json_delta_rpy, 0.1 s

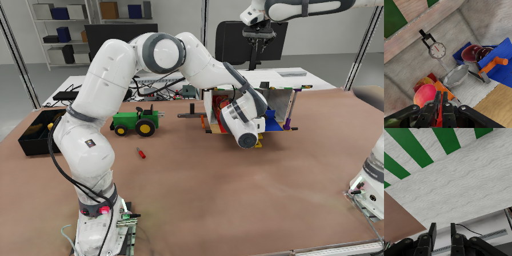R 505 -172 482, 43 -25 -87, 48 88 -1, 22. L 422 -98 185, 95 -28 -17, -33 -75 -57, 3. Camera -546 287 723, 84 -11 -53, -13 -99 1

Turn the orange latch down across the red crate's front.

{"left": {"position": {"x": -0.6, "y": -4.4, "z": 1.6}, "rotation": {"roll": -5.8, "pitch": 1.5, "yaw": 2.1}, "grip": 0.00}}
